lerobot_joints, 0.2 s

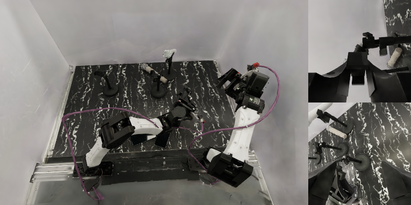R joints -31 60 67 -37 -30 22, 302 -372 304, 89 4 -45, -23 -81 -54, 91. L joints -69 126 83 37 -34 98, 324 -205 199, 81 -58 -8, 4 20 -98, 27. Camera -173 -9 928, 53 -3 -85, -5 -100 0
{"right_j1.pos": -30.7, "right_j2.pos": 60.4, "right_j3.pos": 67.3, "right_j4.pos": -37.1, "right_j5.pos": -29.7, "right_j6.pos": 22.0, "right_grip.pos": 100, "left_j1.pos": -69.4, "left_j2.pos": 125.5, "left_j3.pos": 82.6, "left_j4.pos": 36.9, "left_j5.pos": -33.8, "left_j6.pos": 97.7, "left_grip.pos": 30}

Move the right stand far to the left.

{"right_j1.pos": -30.7, "right_j2.pos": 60.4, "right_j3.pos": 67.3, "right_j4.pos": -37.1, "right_j5.pos": -29.7, "right_j6.pos": 22.0, "right_grip.pos": 100, "left_j1.pos": -69.4, "left_j2.pos": 120.0, "left_j3.pos": 82.4, "left_j4.pos": 42.0, "left_j5.pos": -36.0, "left_j6.pos": 97.5, "left_grip.pos": 0}
